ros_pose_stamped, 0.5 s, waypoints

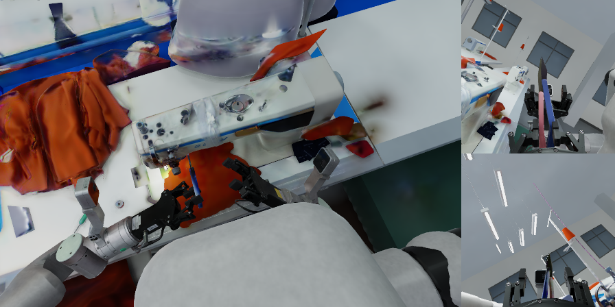R 246 -41 297, 44 59 67, 86 -7 -50, 54. L 242 45 264, 11 -97 23, -85 3 53, 18. Camera 90 15 857, 33 -10 -94, -33 -94 -1
right_pose: {position: {x: 0.2461, y: -0.0407, z: 0.2972}, orientation: {x: -0.404, y: -0.037, z: -0.610, w: 0.680}}
right_gripper: {position: 0.0538}
left_pose: {position: {x: 0.2418, y: 0.0446, z: 0.2641}, orientation: {x: 0.562, y: -0.263, z: 0.414, w: 0.667}}
left_gripper: {position: 0.0176}

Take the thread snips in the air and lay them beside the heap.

right_pose: {position: {x: 0.2383, y: -0.0955, z: 0.3498}, orientation: {x: -0.405, y: -0.041, z: -0.609, w: 0.681}}
right_gripper: {position: 0.0546}
left_pose: {position: {x: 0.2706, y: 0.1203, z: 0.3194}, orientation: {x: 0.666, y: -0.259, z: 0.395, w: 0.577}}
left_gripper: {position: 0.0000}
